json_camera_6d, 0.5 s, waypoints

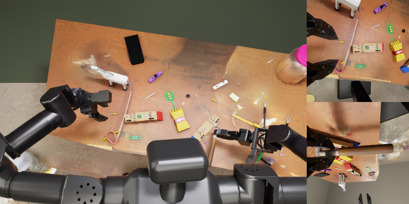R 312 154 1234, -80 -8 60, -50 -46 -73, 19. L -226 48 1182, 33 29 90, 4 95 -32, 54. Camera 1315, 1 -32 -95
{"right": {"position": [0.312, 0.154, 1.234], "rotation": [-0.332, 0.884, -0.329, -0.504, -0.461, -0.731], "gripper": 0.019}, "left": {"position": [-0.226, 0.048, 1.182], "rotation": [0.944, -0.139, -0.301, 0.039, 0.948, -0.317], "gripper": 0.054}}

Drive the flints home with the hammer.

{"right": {"position": [0.336, 0.163, 1.238], "rotation": [-0.452, 0.835, -0.313, -0.598, -0.545, -0.588], "gripper": 0.000}, "left": {"position": [-0.226, 0.048, 1.182], "rotation": [0.943, -0.138, -0.302, 0.038, 0.948, -0.317], "gripper": 0.055}}
